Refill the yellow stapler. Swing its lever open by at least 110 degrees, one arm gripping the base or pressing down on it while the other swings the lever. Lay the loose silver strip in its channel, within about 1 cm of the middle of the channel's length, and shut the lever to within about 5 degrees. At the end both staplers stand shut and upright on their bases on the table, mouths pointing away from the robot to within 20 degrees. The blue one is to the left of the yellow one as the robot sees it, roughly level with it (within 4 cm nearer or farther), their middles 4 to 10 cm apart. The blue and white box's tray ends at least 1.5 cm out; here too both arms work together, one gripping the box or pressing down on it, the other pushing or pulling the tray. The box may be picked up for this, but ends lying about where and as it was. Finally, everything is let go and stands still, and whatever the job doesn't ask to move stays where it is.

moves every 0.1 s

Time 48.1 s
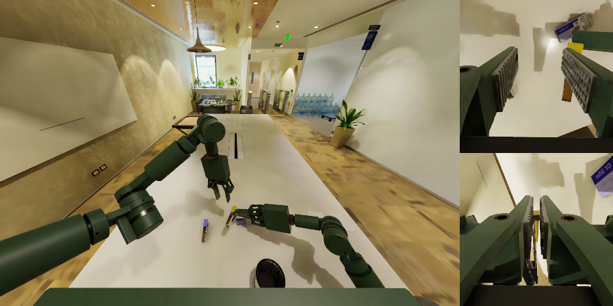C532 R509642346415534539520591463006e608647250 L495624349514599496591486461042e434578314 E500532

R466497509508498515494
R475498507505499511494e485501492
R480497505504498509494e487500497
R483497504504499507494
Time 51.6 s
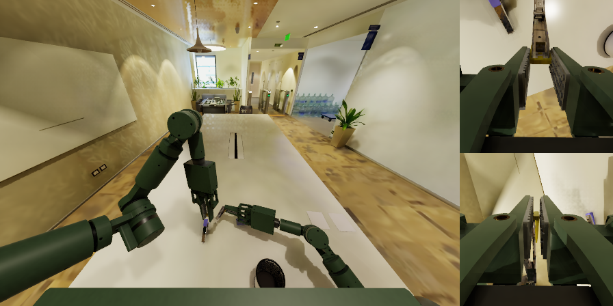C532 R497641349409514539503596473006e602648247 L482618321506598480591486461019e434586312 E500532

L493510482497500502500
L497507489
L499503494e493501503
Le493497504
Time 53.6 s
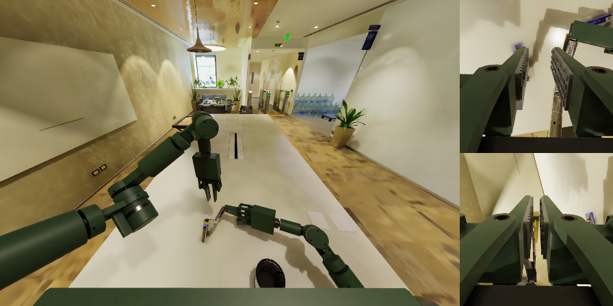C532 R497641350409514539503596473006e602648247 L483624350504600496598495480022e429576316 E500532

L503533541508490501500
L502539538508490502500
L502541533508490502500
L502541529507491501500
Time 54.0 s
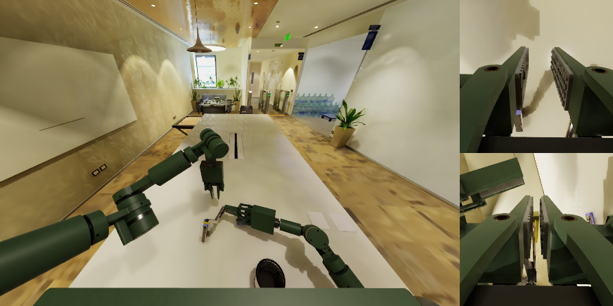C532 R497641350409514539503596473006e602648247 L485641366501600509600499495022e430582315 E500532

L502540527507492501500
L500533516504495501500
L500529507
L500520503e501513496
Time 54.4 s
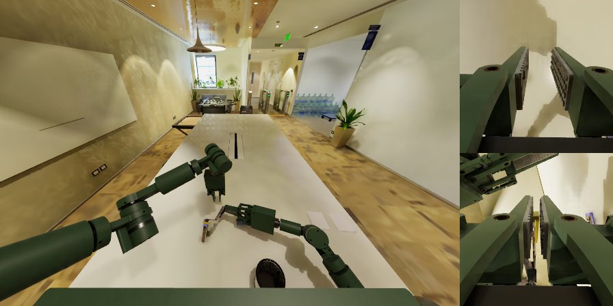C532 R497641350409514539503596473006e602648247 L485655372499599514600501501022e431588313 E500532

L500512501e500510497
L501506500
hold
hold
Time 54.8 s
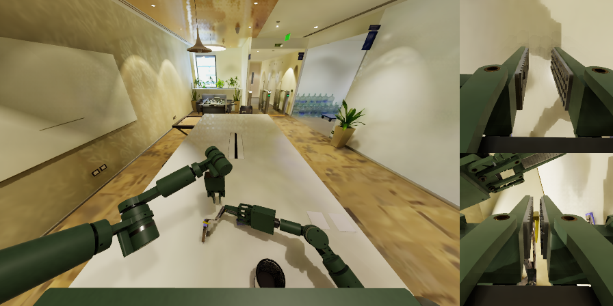C532 R497641350409514539503596473006e602648247 L485657372499599513600501501022e431590312 E500532

hold
hold
hold
B500495500
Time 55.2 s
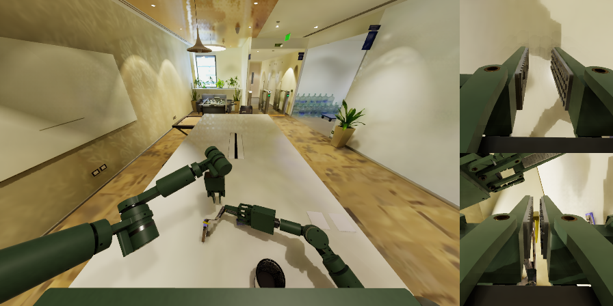C532 R497641350409514539503596473006e602648247 L485657372500599514600500501022e431590313 E500532

B499490500
B498485500
B497482500
B496481500
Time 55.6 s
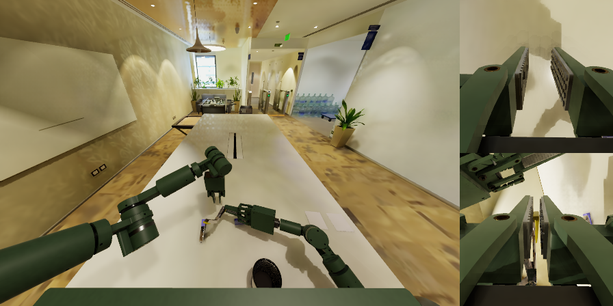C532 R493640350409514539503596473006e598647247 L481657372500599514600500501022e427589313 E500532

B496481500
B496481500
B496481500
B496482500
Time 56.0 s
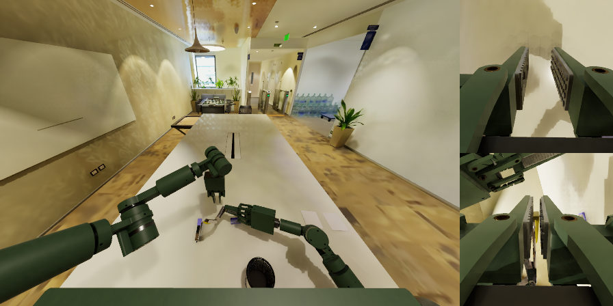C532 R496639347409514538503596473006e602646245 L484655369500599514600500502022e430588309 E500532

B496482500
B496482500
B496481500
B495481500
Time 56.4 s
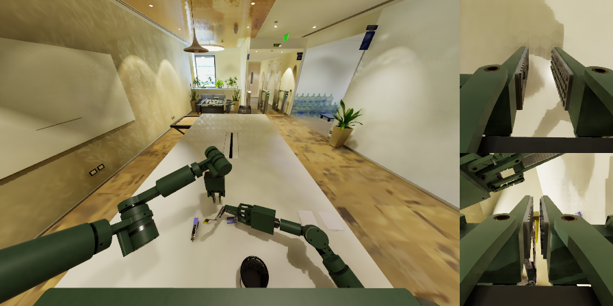C532 R494639346409514539503596473006e599646243 L482656368500599514600500501022e428588309 E500532

B495481500
B495481500
B496481500
B496481500
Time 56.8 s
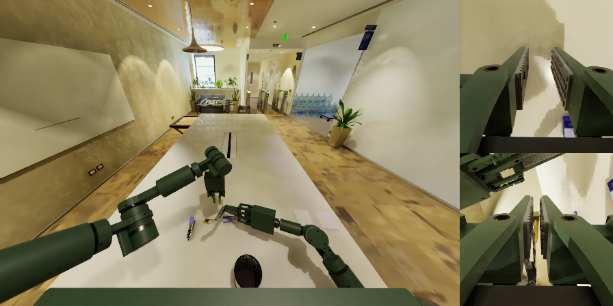C531 R494637346409514540503596473006e599643243 L482653369500599514600500500022e428586310 E500532

B496481500
B496481500
B496481500
B496481500
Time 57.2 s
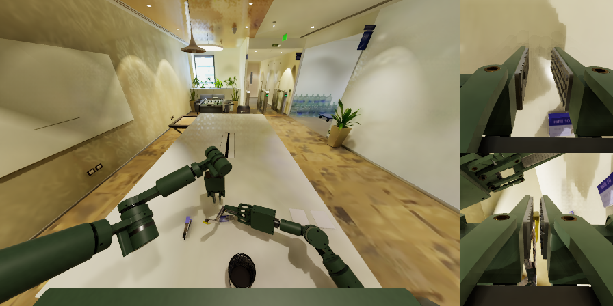C531 R496638347409514539503596473006e601644245 L484654370500599514600500501022e430587310 E500532

B496482500
B496482500
B496482500
B496481500
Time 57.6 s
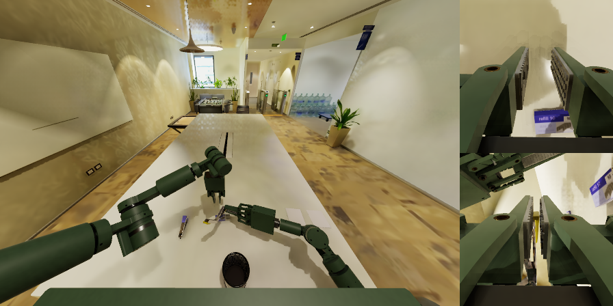C532 R497639348409514540502596473006e601646245 L485655371500599514600500500022e431588311 E500532

B496481500
B495481500
B495481500
B495481500
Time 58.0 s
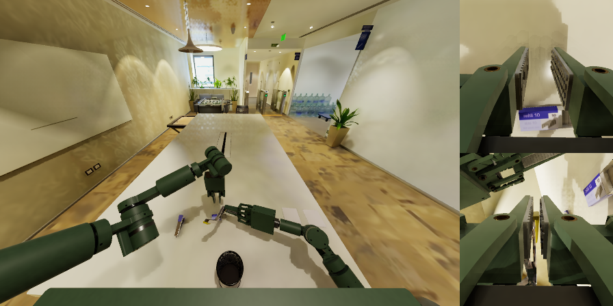C532 R495632348410514541502596473006e598639244 L483649371500599514600500499022e428581312 E500532

B496481500
B496481500
B496481500
B496481500
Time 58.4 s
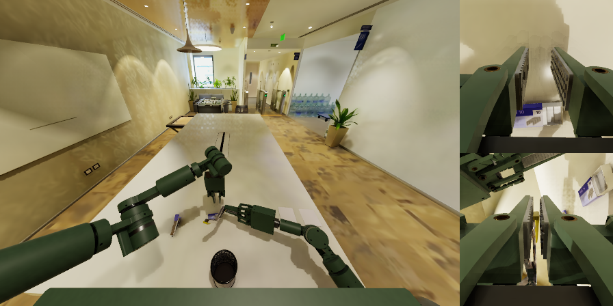C532 R496638347409514540503596473006e601645244 L484655369500599514600500501022e430587310 E500532

B496482500
B496482500
B496482500
B496481500
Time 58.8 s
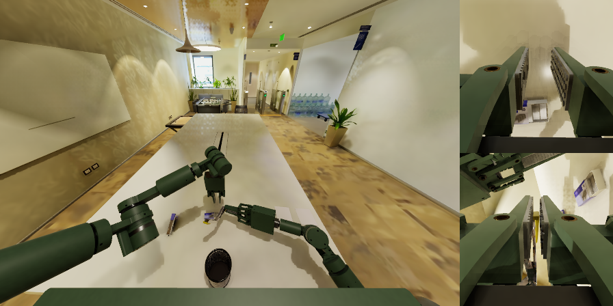C531 R496637345409514539503596473006e601644243 L483653368500599514600500501022e430586308 E500532

B496481500
B496481500
B496481500
B496481500
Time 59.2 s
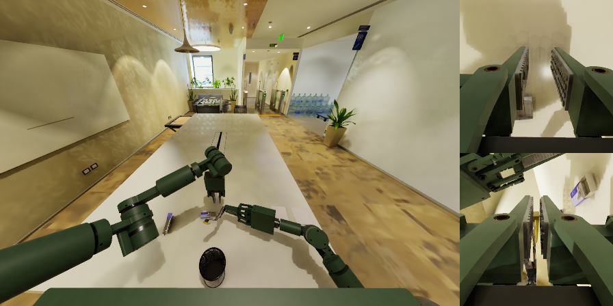C532 R493636344409514540503596473006e597643240 L481652366500599514600500500022e426585307 E500532

B495481500
B495481500
B495481500
B496481500
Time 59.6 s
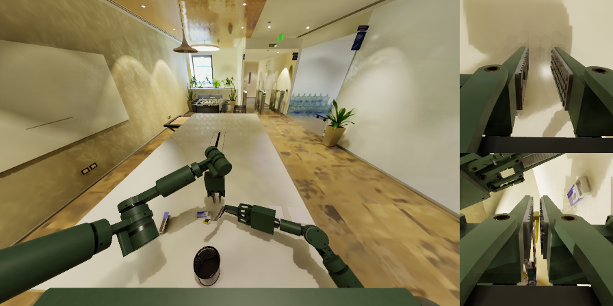C531 R497637347409514539503596473006e601644244 L485653369500599514600500501022e430586310 E500532

B496481500
B496482500
B496482500
B496482500
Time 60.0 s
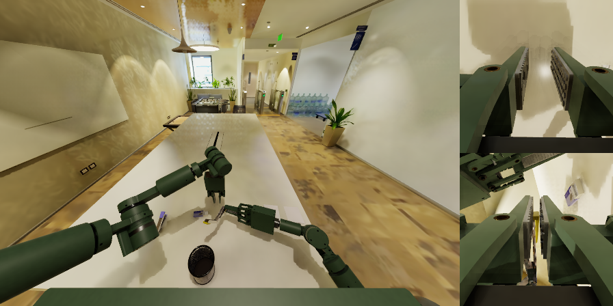C532 R496638348409514539503596473006e601644245 L484654370500599514600500501022e430587311 E500532

B496481500
B496481500
B496481500
B496481500
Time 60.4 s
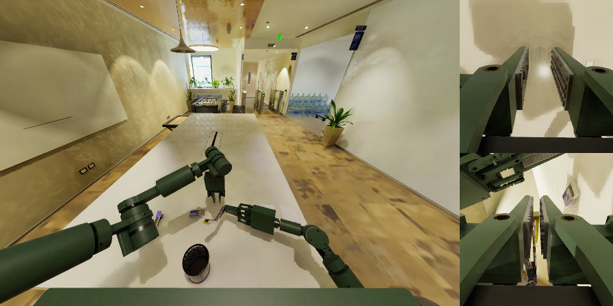C531 R498634351409514538503596473006e605641250 L486650373500599514600500502022e433583313 E500532

B496481500
B496481500
B496481500
B495481500
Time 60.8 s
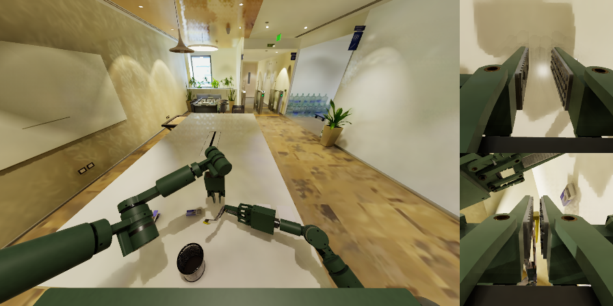C531 R496636348409514540502596473006e600643244 L484652370500599514600500500022e430585311 E500532

B495482500
B495482500
B496482500
B496481500
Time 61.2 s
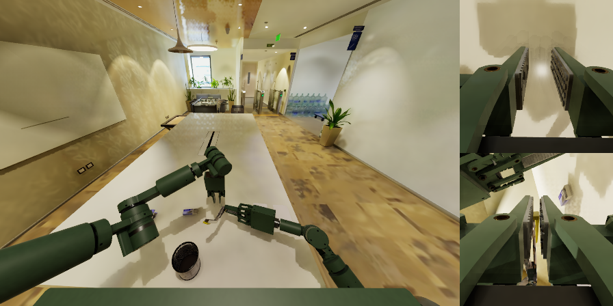C531 R493639347409514539503596473006e598646244 L481655369500599514600500501022e427588310 E500532

B496481500
B496481500
B496481500
B497486500
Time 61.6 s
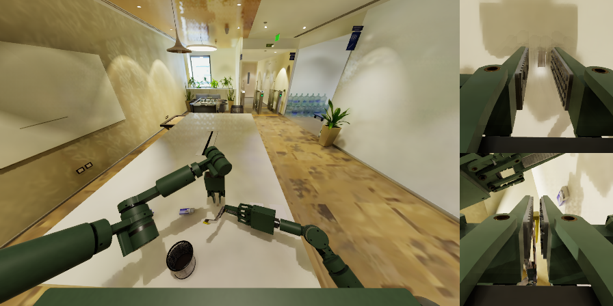C532 R492638347409514540502596473006e596645243 L481654369500599514600500500022e425587311 E500532

B498491500
hold
hold
hold
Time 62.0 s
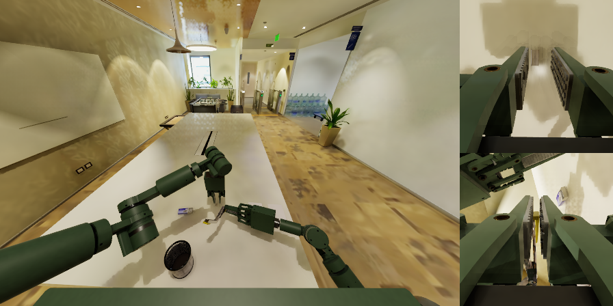C532 R492638347409514540502596473006e596645243 L480654369500599514600500500022e425587311 E500532

hold
L499504500501500500492
L498508499501500500492
L497511498500501500494
L497512498
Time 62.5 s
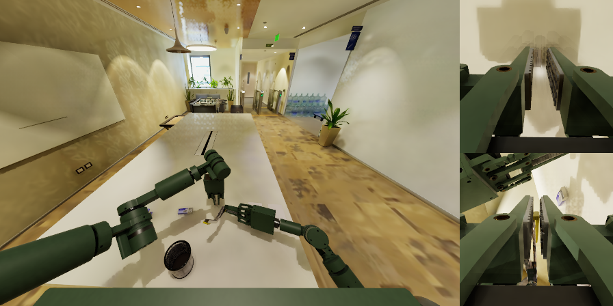C532 R492638347409514540502596473006e596645243 L479658369500599515600500499013e424590310 E500532

L498508498
L499504499
L500503500
L500502500
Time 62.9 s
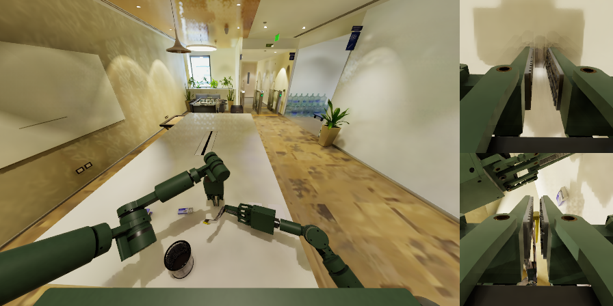C532 R492638347409514540502596473006e596645243 L479660369500599514600500499013e423592310 E500532

L500501500500500500495
L500500500500500500495
hold
hold
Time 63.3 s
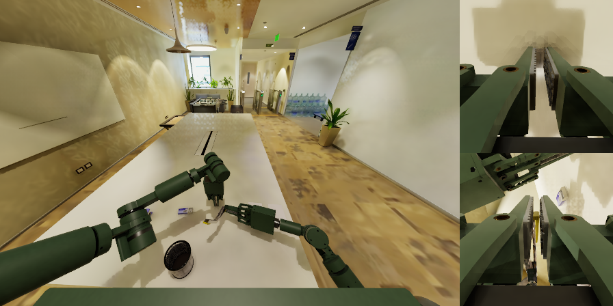C532 R492638347409514540502596473006e596645243 L479660369500599515600500499008e423592310 E500532

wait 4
L500494500
L500488500
L501479498500501499500
L501471496499502499500
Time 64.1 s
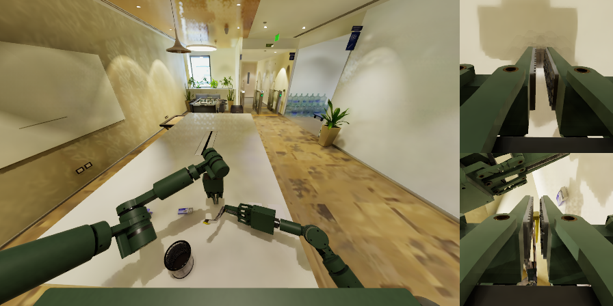C532 R492638347409514540502596473006e596645243 L479654368501599514600500498008e423589311 E500532

L503462493497505499500
L505454489496507499500
L505449487496508498500
L504448486496508498500
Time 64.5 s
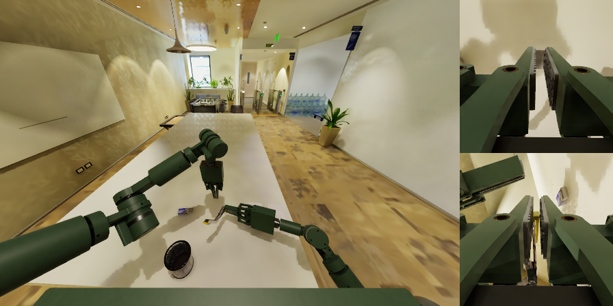C532 R492638347409514540502596473006e596645243 L480634362504600507599497487008e425578313 E500532

L506450480495510497500
L508455474494512497500e510478498
L510475464493513497500e511496496
L513494457493514496500
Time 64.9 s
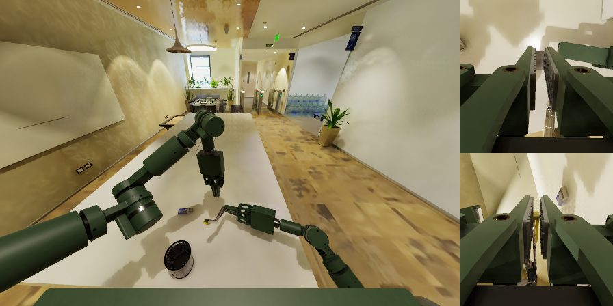C532 R492638347409514540502596473006e596645243 L483620349508600496595491470008e428572312 E500532

L511504463494512497500
L509509472495509498500
L506515483497505499500
L503519493
